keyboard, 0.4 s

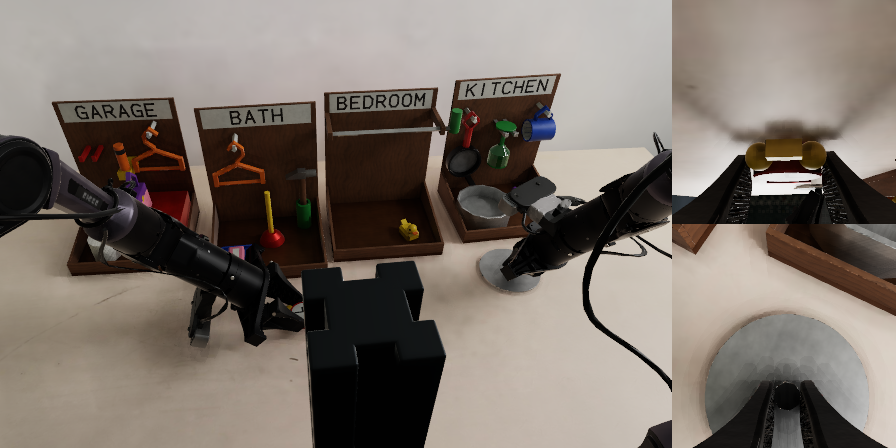R 279 554 549, -29 86 41, 81 -1 58, 14. L -60 559 458, 71 70 8, -12 0 99, 39. Camera 579, 0 65 76, 100 0 0

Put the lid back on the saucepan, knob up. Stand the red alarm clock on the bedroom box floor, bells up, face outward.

R> a2 r16 x14 L> d1 r15 i1 x12
